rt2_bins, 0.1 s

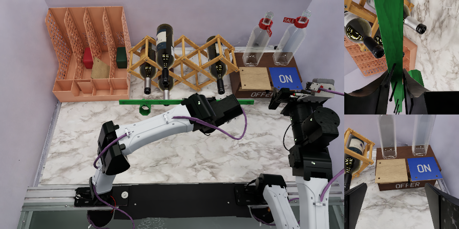R 252 -330 338, 100 -10 0, -10 -100 0, 83. L 269 -15 247, 77 5 -63, -63 1 -77, 16. Camera -170 42 941, 49 -1 -87, -1 -100 0

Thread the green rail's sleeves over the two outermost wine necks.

0 128 128 128 128 128 128 8 128 128 128 128 128 128 255
